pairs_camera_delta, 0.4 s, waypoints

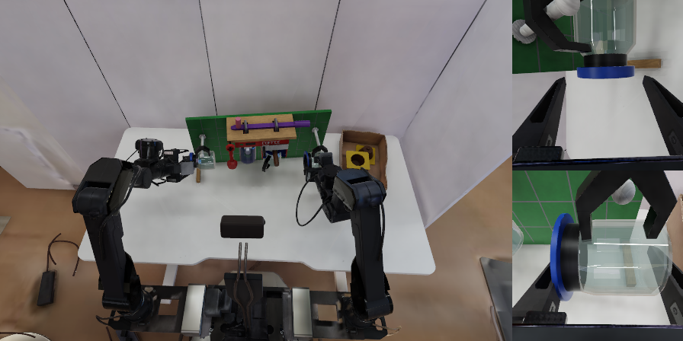R 218 -33 1089, -8 -64 77, 100 -7 4, 80. L -247 -28 1065, 46 -19 87, 5 98 18, 78. Camera 992, 0 -57 -82

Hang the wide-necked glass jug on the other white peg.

R: position x=-1 y=-30 z=+17 rotation rx=+0.5 ry=+0.3 rz=+0.4 grip=-40 | L: position x=+0 y=+0 z=+1 rotation rx=-0.6 ry=-0.1 rz=+0.0 grip=+1
